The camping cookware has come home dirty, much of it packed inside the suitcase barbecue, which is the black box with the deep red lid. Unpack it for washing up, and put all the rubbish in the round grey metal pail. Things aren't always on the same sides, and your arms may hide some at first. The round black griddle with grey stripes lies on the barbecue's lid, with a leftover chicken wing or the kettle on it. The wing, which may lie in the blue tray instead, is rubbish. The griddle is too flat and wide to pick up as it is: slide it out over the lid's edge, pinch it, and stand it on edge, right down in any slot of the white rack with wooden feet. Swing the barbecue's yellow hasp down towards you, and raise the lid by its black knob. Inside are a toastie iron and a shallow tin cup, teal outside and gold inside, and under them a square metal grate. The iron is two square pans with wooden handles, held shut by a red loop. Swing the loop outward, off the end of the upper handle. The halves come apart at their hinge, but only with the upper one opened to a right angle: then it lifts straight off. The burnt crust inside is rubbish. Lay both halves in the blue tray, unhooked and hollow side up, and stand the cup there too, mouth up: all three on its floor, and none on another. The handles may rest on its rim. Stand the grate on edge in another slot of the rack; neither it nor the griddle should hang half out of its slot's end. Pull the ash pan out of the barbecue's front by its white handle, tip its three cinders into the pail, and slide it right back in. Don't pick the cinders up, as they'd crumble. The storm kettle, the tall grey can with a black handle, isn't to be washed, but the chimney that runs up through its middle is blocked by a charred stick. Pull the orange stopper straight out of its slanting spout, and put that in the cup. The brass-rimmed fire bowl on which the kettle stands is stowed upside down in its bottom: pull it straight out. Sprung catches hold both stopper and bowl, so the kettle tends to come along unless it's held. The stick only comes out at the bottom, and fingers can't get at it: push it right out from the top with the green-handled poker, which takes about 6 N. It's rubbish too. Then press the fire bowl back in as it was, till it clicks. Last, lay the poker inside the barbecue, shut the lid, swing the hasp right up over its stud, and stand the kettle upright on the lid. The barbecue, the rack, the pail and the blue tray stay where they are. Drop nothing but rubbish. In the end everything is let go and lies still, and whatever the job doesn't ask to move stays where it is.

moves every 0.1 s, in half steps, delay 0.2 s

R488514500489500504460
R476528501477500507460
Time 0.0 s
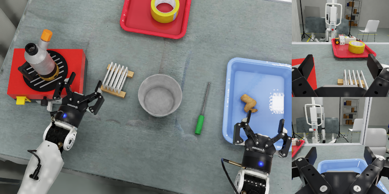C572 R584707306530493595595500470088e536709196 L453719339533500594406507533089e413709227

R457540499466500511465
R449550498456500515484e510498488
R443552500452500516494e520498496 L485478489493506506500
R445554499451498512500 L473458477486512511500
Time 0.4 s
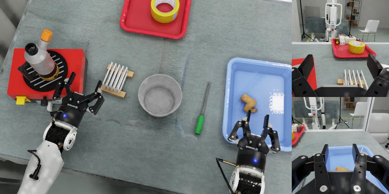C572 R579715306531515594595500469046e534709196 L453719339533500594406507533089e412709227

R443550502454500514500 L450430465479516519500
R442548504454500516500e512502540 L442414455472520524500
R442546506455500518500e524500546 L431404453473524526500
R448548505454498514500 L430406455473524526500
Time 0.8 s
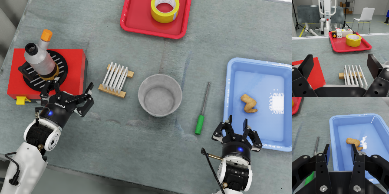C572 R566729304526555579595500468043e536709201 L445707333543520588410504543089e398703226

R446548505454500514500 L408430480473524528500
R444548505454500516500 L390454502471526528500
R442546506454500516500e517488574 L379478537472522530500
R444546505454500516500e524482575 L383490559473520528500
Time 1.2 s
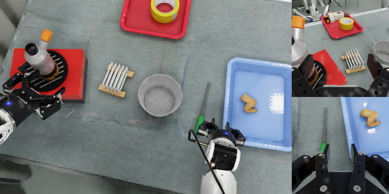C572 R556739303520579557595499468043e537708211 L431695327552544573418502557089e379692231

R460536506463498510500 L408494560478516523500
R467528507471500508500 L429494553483514518500
R478514504485500505500 L465494530491508508500
R493500506e514496509 L489490515
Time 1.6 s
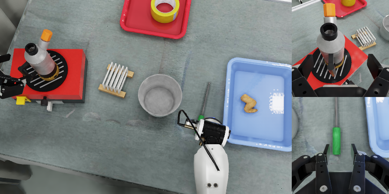C572 R546748303512595530595498469043e539706223 L411694335552566554428501569089e366674244

Re516498501
R504500501
hold
hold
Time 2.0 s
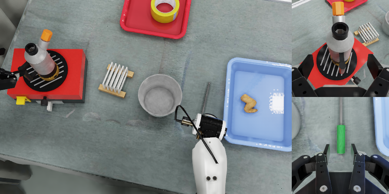C572 R545749303510596527595499469043e540705227 L408694338552568552429500570089e365671249

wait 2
R501522506
R502544512
R502554512
R503552514e515492515
R500532510e521492512
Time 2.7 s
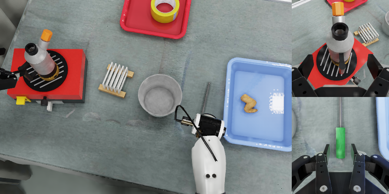C572 R545755305511596527595498469043e540704228 L408694338552568552429500570089e365671249

R507514505 Le491486498
R502504502500500500460 Le489484498
R502504500500500500460
R502502500500500500470
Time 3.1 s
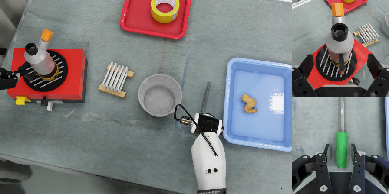C572 R545761307510596527595499469036e542703230 L408693338552568552429500570089e365670249

R502502498500500500481e514498499
R502502498500500500481e514498499
R502502498500500500481
hold
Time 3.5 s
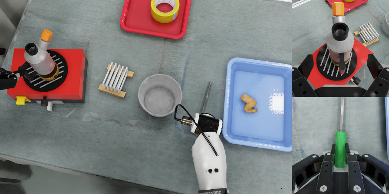C572 R545761307510596527595499468020e543703230 L408693338552568552429500570089e364669249

hold
hold
hold
R496476489
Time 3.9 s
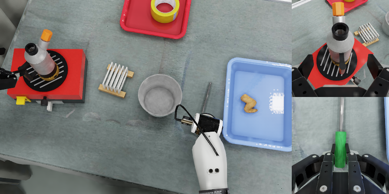C572 R546761307510596527595499468020e543703230 L408693338552568552429500570089e364669249

R494450479498498500490
R485430479502480498490
R475424479502462498490
R467426476502452500490e555488489
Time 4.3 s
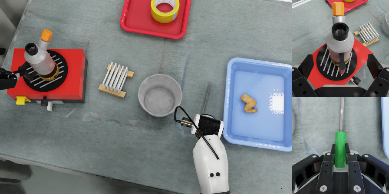C572 R544754304509596526596499471020e545703228 L408694338552568552429500570089e364669249

R465426479502450500490e561482500
R470424482504448497490 Le491486498
R466420485504448497490 Le491484498
R459440478502448498490
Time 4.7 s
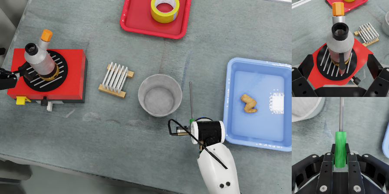C572 R536738299498596528599500510020e557700226 L408693338552567552429501570089e364668248

R462454475503448495490
R442478465502448500490 L513516514
R435490462504448499490 L526532525
R433506461502448500490e521478520 L535540534
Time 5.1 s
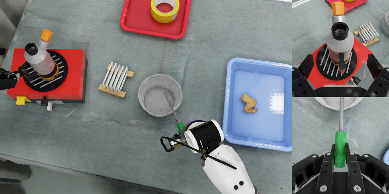C572 R525729293488596525589499546020e567694230 L408695339551568552429500570089e365669250

R433514463500448500490e522472528 L538538537
R456536472502448498490 L538538537
R459556478502446500490 L536536535e527512533
R465570477500448498490 L523520524e513500522
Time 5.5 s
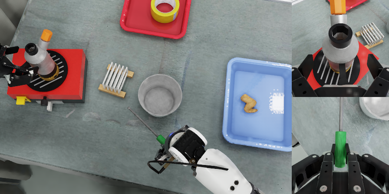C572 R513732286480596520568499573020e569692232 L414703345551569552429500570089e370673254

R461570479500450500490e495490524 L509506513
R461568479500450500490e487492527 L501500506502500502460
R466566483502450498490 L501502504502500500460
R473562489502466500490 L500500502502500500460
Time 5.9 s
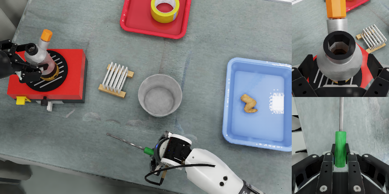C572 R504747281473596511536500593020e567691235 L418707348552568552429500570083e373675258

R485558495500482500490 L500500500500500500460
R496536499500494500490 L500500500500500500460e490486502
R496514499 L500500500500500500460e490484502
R496504503500500500519e505488515 L507478494
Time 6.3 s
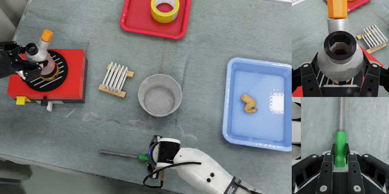C572 R500759279472596505516499599020e564692238 L418707349552568552429500570065e373675258

R496502503500500500519e506484519 L516456489
R502496508502498500516 L558462466
R503498504 L593478444
R509474502 L618496427
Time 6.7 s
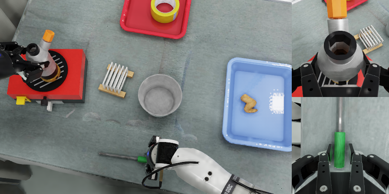C572 R499761279472596505515500599035e564691239 L421703346551569552429500570065e372674258

R515448501 L620498428502500498490
R538442517504512501500 L626496435
R559448527504522501500 L630496438
R590472539504536501527 L634492446
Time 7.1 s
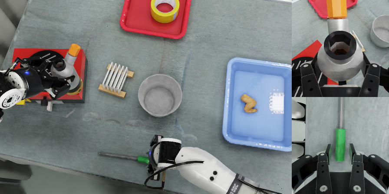C572 R502753279471596506518499598037e568688238 L446703331549569553427499569065e378681256

R605488552507546503527 L636488447503502495490
R612498550505552503517 L637486451
R610500549505552503500 L639488453501502496490
R610500549505552503500 L640488455
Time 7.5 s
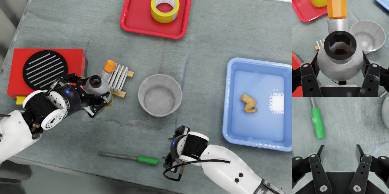C572 R519749287472595516542497591062e577684234 L468703322549569553427499568065e391690260

R610500549505550503500 L642488456
R611498551505550503500 L639488459504502497490
R611498551505552503500 L641488461
R609498551505552505500 L641496463504500497490
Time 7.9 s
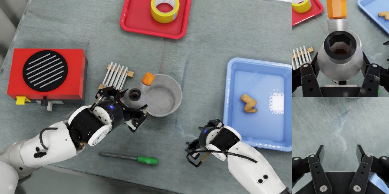C572 R541749297478593529572496569063e583681228 L494703313548570553426500567065e414696265

R608498549505550505500 L640504465
R608498549505550503500 L627536480e592486499
R566496531504530501500e496504503 L573528495e540482514
R517494515502508502500e496504501 L517510505e501482524
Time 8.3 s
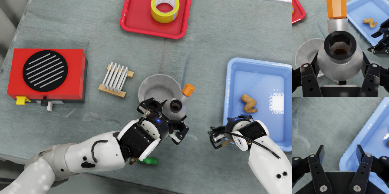C572 R564749306488592538593497538063e585680227 L522705306548569554425500567065e437697266

R494500501e496504501 L500492508e489482527
Re498502500 L499494506e489484525
Re500500500 L499494506e491482524
R541500522502520502500 L543528510
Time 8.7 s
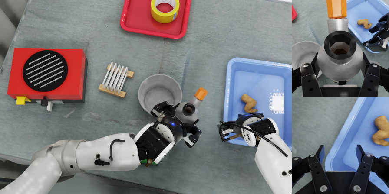C572 R570748309490591540595497530063e585680227 L527709305548570553426501567065e441694269

R541500522502520502500e498500509 L540530508e528494498
R519494512502510500500e499498504 L519518492e510488510
R497496505e500500500 Le495482524
L499498504
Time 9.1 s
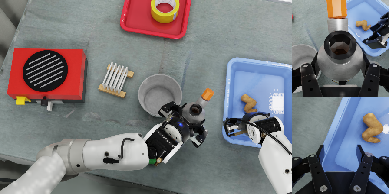C572 R575749311494591541598497521063e584680228 L533712306549569554426500567065e444693269

L499498504
L498500502
L496500503
hold
